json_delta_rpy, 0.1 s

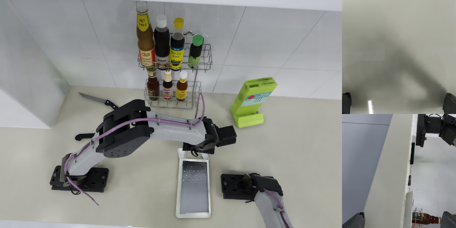R -180 -121 2, 44 89 -11, 0 12 99, 58. L 156 -128 14, 28 -2 -96, -7 -100 0, 70. Camera -110 -12 716, 51 0 -86, 4 -100 3

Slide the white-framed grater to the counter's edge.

{"right": {"rotation": {"roll": -0.1, "pitch": -0.2, "yaw": 0.0}}, "left": {"position": {"x": 24.1, "y": -3.4, "z": 0.2}, "rotation": {"roll": -1.0, "pitch": -5.0, "yaw": 1.4}}}
